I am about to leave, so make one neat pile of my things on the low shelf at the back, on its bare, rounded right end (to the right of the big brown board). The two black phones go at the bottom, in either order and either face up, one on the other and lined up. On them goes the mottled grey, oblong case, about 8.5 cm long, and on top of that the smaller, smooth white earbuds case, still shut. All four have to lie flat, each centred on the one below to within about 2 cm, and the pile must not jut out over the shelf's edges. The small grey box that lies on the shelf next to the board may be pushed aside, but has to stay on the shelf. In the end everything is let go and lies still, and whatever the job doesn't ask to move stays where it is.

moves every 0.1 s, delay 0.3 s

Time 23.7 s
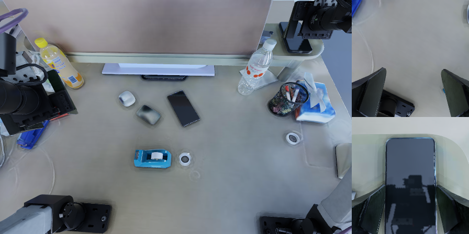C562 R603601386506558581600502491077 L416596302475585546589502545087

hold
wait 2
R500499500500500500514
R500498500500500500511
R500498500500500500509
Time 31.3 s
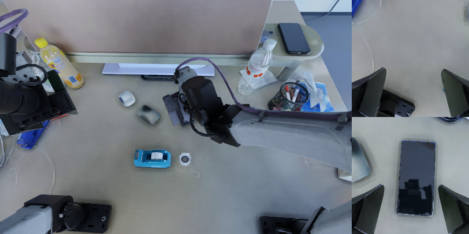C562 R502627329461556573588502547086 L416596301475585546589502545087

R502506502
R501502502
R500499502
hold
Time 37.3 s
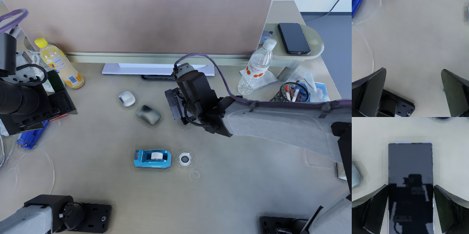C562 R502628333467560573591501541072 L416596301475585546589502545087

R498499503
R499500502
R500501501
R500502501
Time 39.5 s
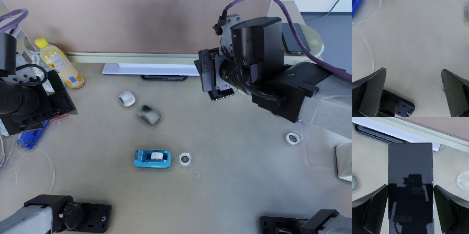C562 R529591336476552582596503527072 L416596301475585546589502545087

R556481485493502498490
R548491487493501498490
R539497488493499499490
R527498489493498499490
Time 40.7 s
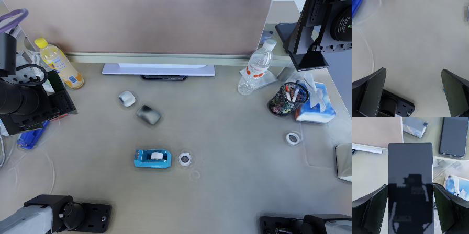C562 R575571340493553584600501508072 L416596301475585546589502545087

R519513520497500502490
R516511525498500502490
R518513532499501502490
R515513527
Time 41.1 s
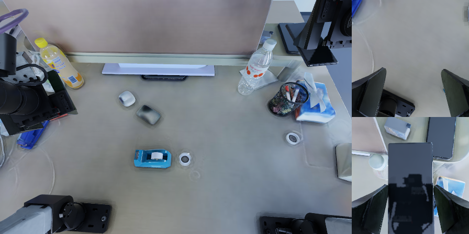C562 R585574346496556583600501504072 L416596301475585546589502545087

R514514529500501502490
R512512533500501501490
R514512540501502501490
R512512533
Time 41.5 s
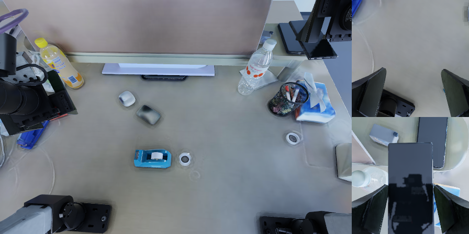C562 R591578355498558582600501501072 L416596301475585546589502545087

R513516531500503502490
R513518532500504502490
R515519539500505501490
R512518532500504502490
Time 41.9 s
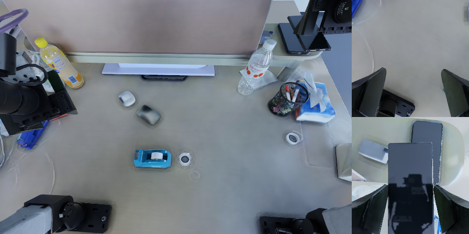C562 R594581366499557582600501500072 L416596301475585546589502545087

R513521530499505502490
R514520527499506502490
R514519529499506502490
R513521524498506502490
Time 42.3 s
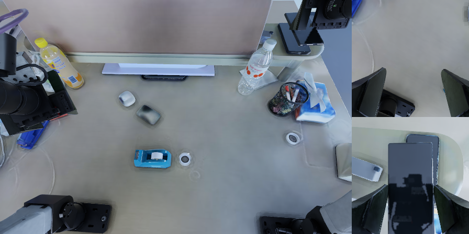C562 R597586377501557582600501498072 L416596301475585546589502545087

R511521518498505503490
R507518509497505503490
R505519503497504503490
R504519500497503502490
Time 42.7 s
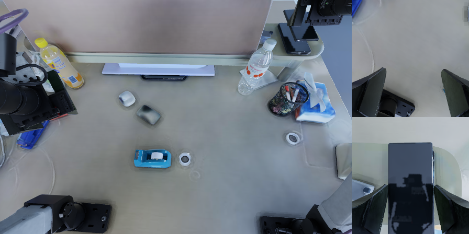C562 R600589386504555584600500495072 L416596301475585546589502545087

R503521499497502502490
R502524499497502502490
R502526498497502503490
R502528497496502503490
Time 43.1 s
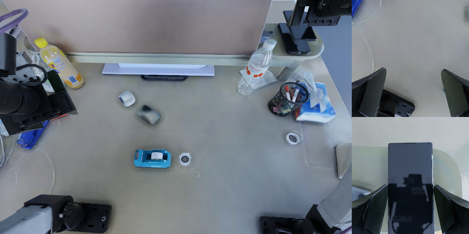C562 R601590387505555584600501494072 L416596301475585546589502545087

R502527496496502503490
R502525496497502502490
R502523496497502502490
R502520496497502502490
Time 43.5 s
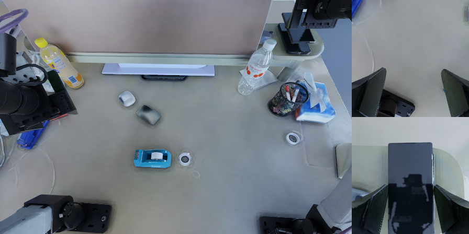C562 R601593388505555584600501494072 L416596301475585546589502545087

R502514497498502502490
R502513497498502502490
R502514496497502502490
R502515495497502502490
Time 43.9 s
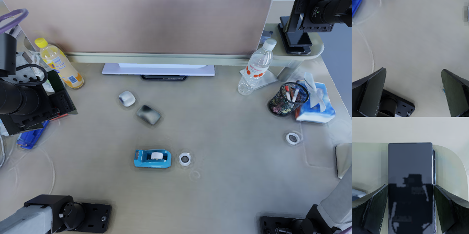C562 R601595388505555583600501494072 L416596301475585546589502545087

R502513495497502502490
R501509496498502502490
R501502499
hold
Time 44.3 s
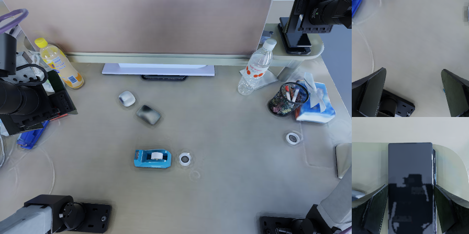C562 R601598387505557582600502493072 L416596301475585546589502545087

hold
hold
R500499500500500500516
R500499499500500500516
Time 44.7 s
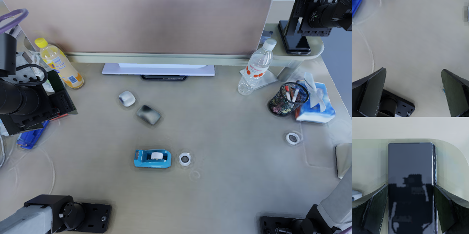C562 R602599387506557582600503491072 L416596301475585546589502545087

R500500499500500500513
R499502497
R499504496
R499504496
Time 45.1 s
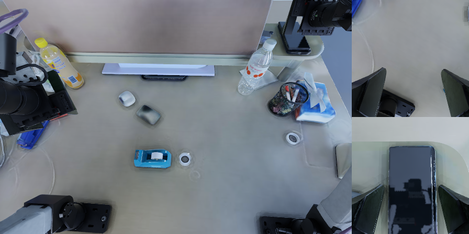C562 R602597388506555583600503491086 L416596301475585546589502545087

R499500496
R499496496
R499489496
R499481497
R499470496
R499466495
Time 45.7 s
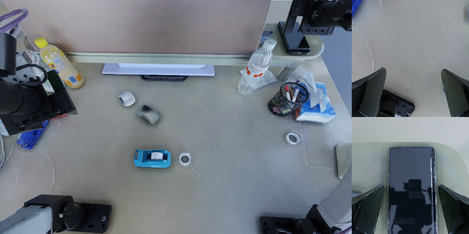C562 R602598387506556582600503491086 L416596301475585546589502545087

R497467486497498500500
R494467478496495500500
R487469469496493500500
R481467463497491500500
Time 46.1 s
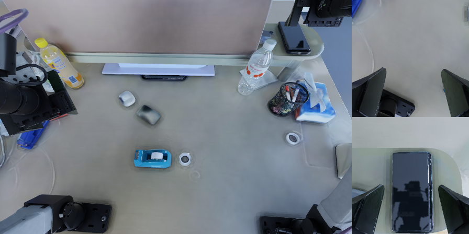C562 R602588387506555584600502491086 L416596301475585546589502545087

R474465460499489500500
R476477469499490500500
R473490470497490500500
R467499469496489500500
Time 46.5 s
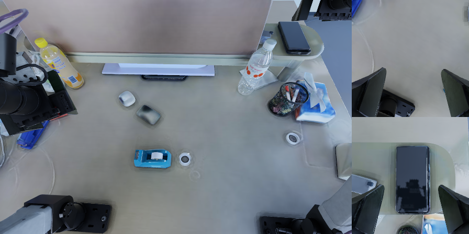C562 R600578378504555583600502494086 L416596301475585546589502545087

R460502465495487500500
R465496473498488500500
R465491474500488500500
R464494472500489500500
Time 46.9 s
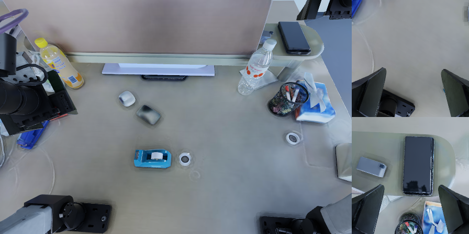C562 R594576369500557582600502499086 L416596301475585546589502545087

R459498469499488500500
R465496478500489500500
R464495480502489500500
R463498479501489500500
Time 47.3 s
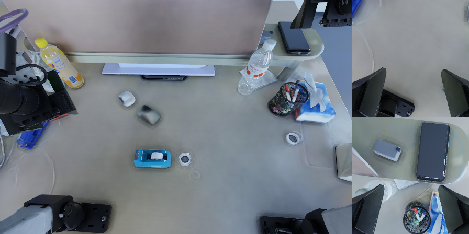C562 R586575359494559581600503506086 L416596301475585546589502545087

R457502474500488500500
R465498482502490500500
R466498483502490500495
R465501483503491500495
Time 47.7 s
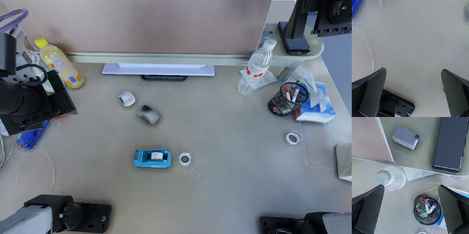C562 R576575352487559580599503513086 L416596301475585546589502545087

R457504480502490500500
R466502485502492500500
R467501488503493500500
R467505489503494500500
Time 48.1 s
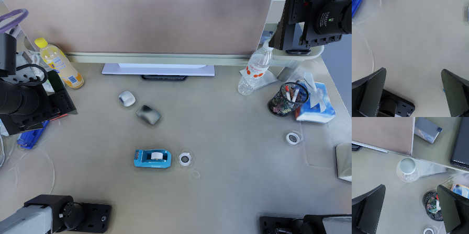C562 R565577344480559578597503523082 L416596301475585546589502545087

R459510485502492500500
R467505490502493500500
R469505493503494501500
R467507494503495501500
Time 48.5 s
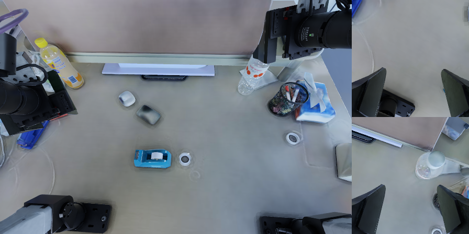C562 R555579339474559577595503531082 L416596301475585546589502545087

R459512491502493501500
R466507493502494501500
R469508496503495501500
R467510497503495501500
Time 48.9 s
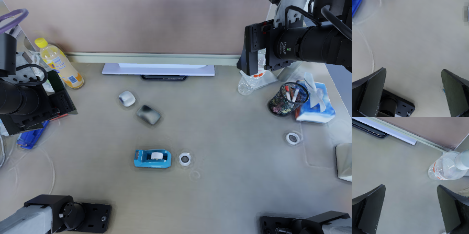C562 R544584336468559574593503537082 L416596301475585546589502545087

R459516495503493501500
R467512497502494501500
R468515500502494500500
R466520502501494500500
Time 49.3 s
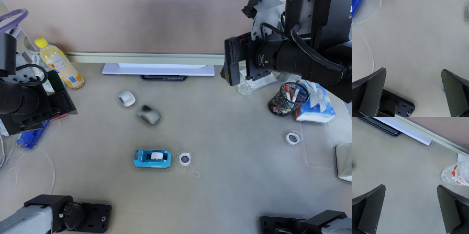C562 R534587333463557573590503544082 L416596301475585546589502545087

R458528499500492500500
R466527499499494499500
R467526499500494499500
R465524501501494500500
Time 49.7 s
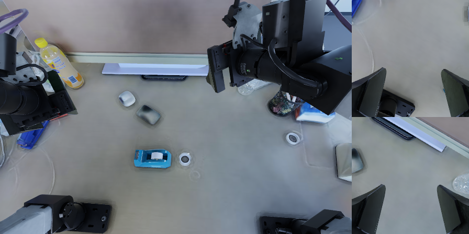C562 R524590331457555571587503550082 L416596301475585546589502545087

R458529499501492500500
R467526499499493500500
R467527499499493500500
R465526499500493500500
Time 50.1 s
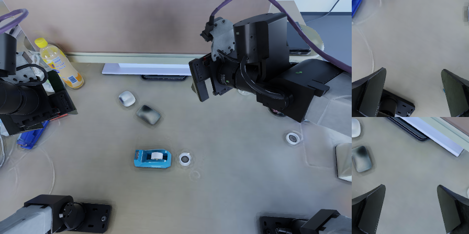C562 R514596330452555569583502556082 L416596301475585546589502545087

R456530496500491500500
R464526496500492500500
R466525497500492500500
R464524499501492501500
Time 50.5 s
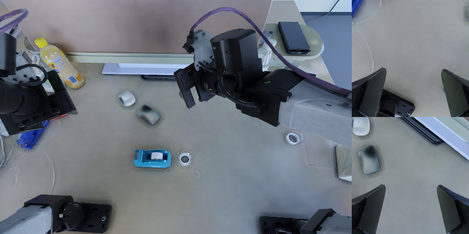C562 R505603329448555565579502562082 L416596301475585546589502545087

R456530496501490501500
R462525496500491500500
R462521497501491501500
R459516500502491502500
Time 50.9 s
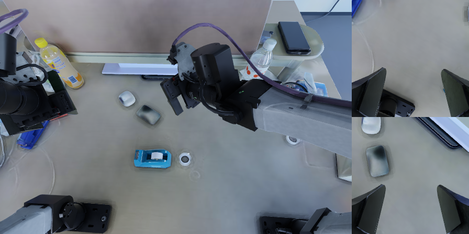C562 R496611327444555561575502566082 L416596301475585546589502545087

R452516500503489503500
R457513499502490502500
R461511498502490502500
R465507500503491502500
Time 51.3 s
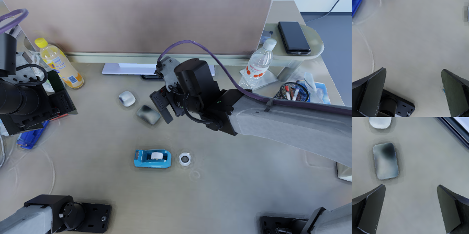C562 R487619326441557557571502571082 L416596301475585546589502545087

R466508500503491502500
R468509498502491502500
R472509498501492501500
R474507498501493501500
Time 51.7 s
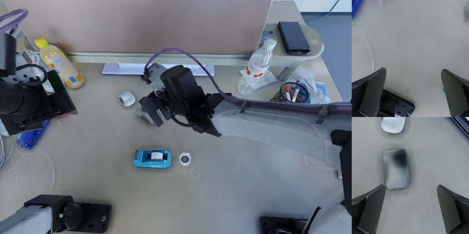C562 R480622326438556555567503574082 L416596301475585546589502545087

R476506498502493501500
R476506497502493501500
R477507497501493501500
R477507498501493501500
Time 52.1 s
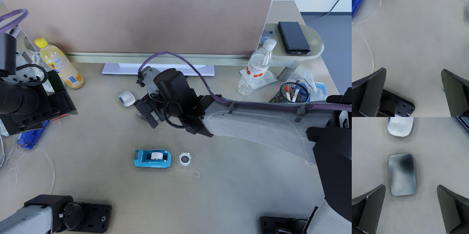C562 R476624325436555553565503576082 L416596301475585546589502545087

R480506498501493501500
R482505498501494501500
R484504498501494500500
R484504498502494500500
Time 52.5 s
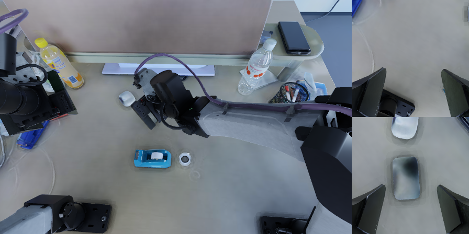C562 R474625325435555552564503577082 L416596301475585546589502545087

R484504497501494500500
R485505497501494500500
R488504497501495500500
R493502498501497500500
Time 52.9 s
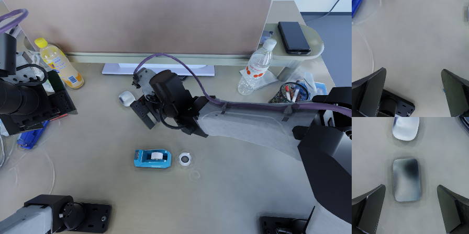C562 R473625325434554552563503577082 L416596301475585546589502545087

R497499500
R498498501
hold
hold
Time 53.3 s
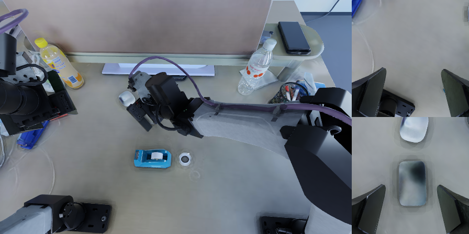C562 R470627324432555549560502580082 L416596301475585546589502545087

hold
hold
R499507502499498500500
R497513505499497500500
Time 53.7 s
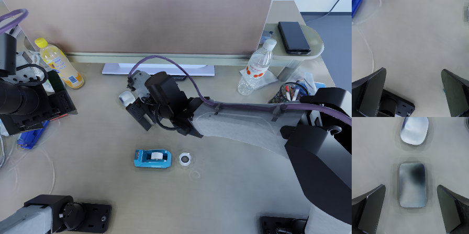C562 R470626325432554550560502580082 L416596301475585546589502545087

R497518505499497500500
R499518505
R500513504
R501509505
R502507505
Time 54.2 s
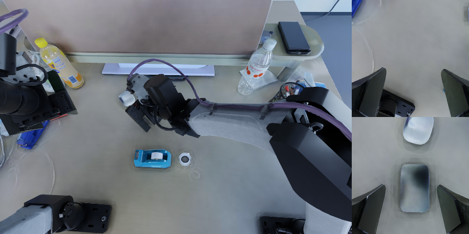C562 R468632324431555546557503582082 L416596301475585546589502545087

R503508504
R504510503
R504512502
R505512502
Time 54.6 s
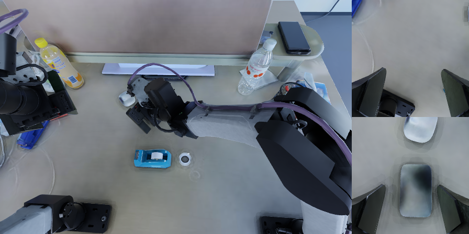C562 R467634325430554546557503582082 L416596301475585546589502545087

R506510501
R507508501
R507506501
R507506500
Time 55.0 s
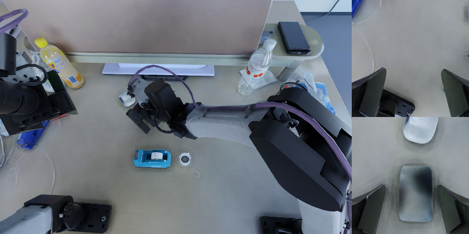C562 R466636325429553547557503582082 L416596301475585546589502545087

R508507500
R507507500
R507507499
R507507499
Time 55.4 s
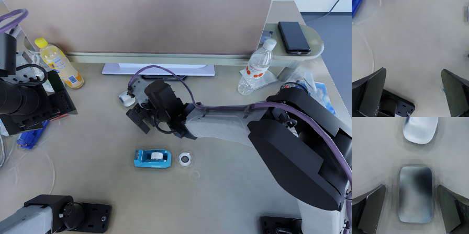C562 R466635326429553547557503582082 L416596301475585546589502545087

R505506498
R502502499
hold
hold
R500500500500500500460
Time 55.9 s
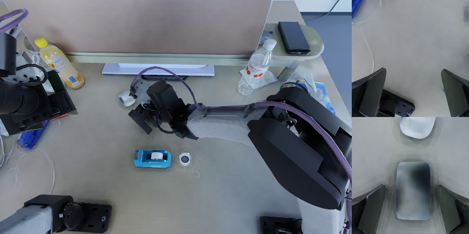C562 R468637326430554547557503582082 L416596301475585546589502545087

R500500500500500500460
R500500499500500500474
R500500499500500500489
R500500499500500500489
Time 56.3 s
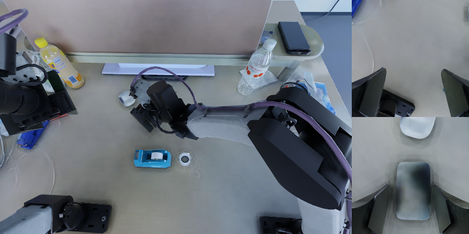C562 R468637326430554547557503582052 L416596301475585546589502545087

R500500499500500500489
R500493499
R500486499
R501471499
R501456499
R500457500
R497458503
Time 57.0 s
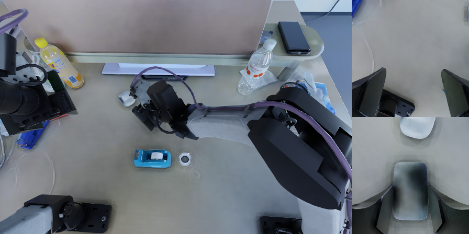C562 R468637326430554547557503582052 L416596301475585546589502545087

R494461506503500503490
R493465506504500504490
R493464507504500504490
R492462508505500505490
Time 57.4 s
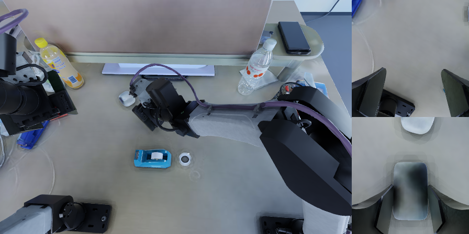C562 R470635324432559545557503582052 L416596301475585546589502545087

R492465507505500505490
R494474505504500504490
R497490502
R500503500
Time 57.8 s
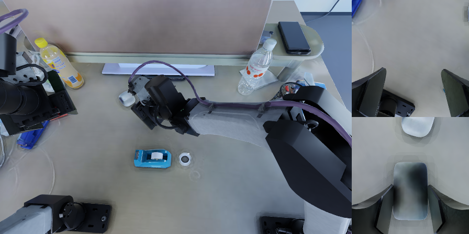C562 R468629325431556546557503582052 L416596301475585546589502545087

R501508498
R501507499
R501507499
R501506499
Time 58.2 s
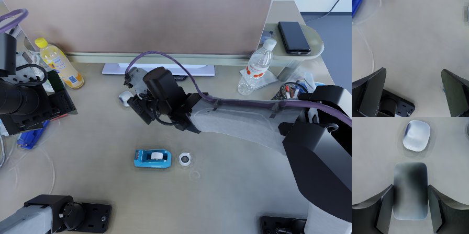C562 R467624326430553547557503582052 L416596301475585546589502545087

R501506499
R501506499
R501506499
R501506500
R502506500
R513498501499503499490
R525491502499505499490
R544478504499509499490
R559462506500512500490
R564447510502514502490
R564443511502515502490
R564450508501515501490
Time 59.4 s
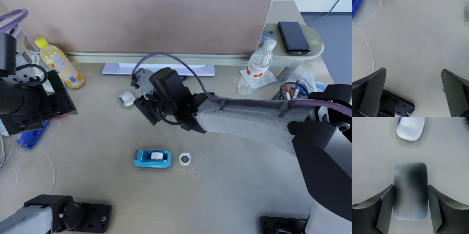C562 R477624326434557549561503579052 L416596301475585546589502545087

R565460504498515499490
R567467501497515499490
R567468500496515499490
R568469499496515499490
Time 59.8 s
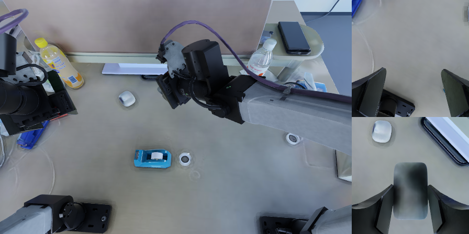C562 R496604332440551561572501570052 L416596301475585546589502545087

R568468498496515499490
R559472497497512499490
R551474497497510500490
R543473497499508501490
